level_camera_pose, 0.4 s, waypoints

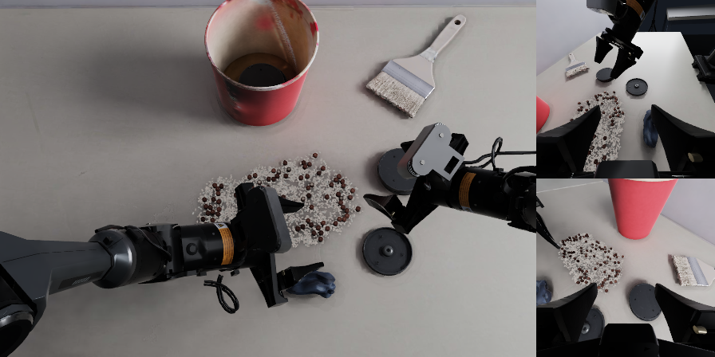R 174 774 342, -59 67 45, 60 -2 80, 94. L 42 757 241, 81 51 27, 27 7 -96, 79. Camera 850, -1 92 40, 100 1 0
R544694335441567545560498580094 L511689310581551527527507404079

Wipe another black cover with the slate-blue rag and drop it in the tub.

R551695343451571550572501569094 L513694299587549507508500400078
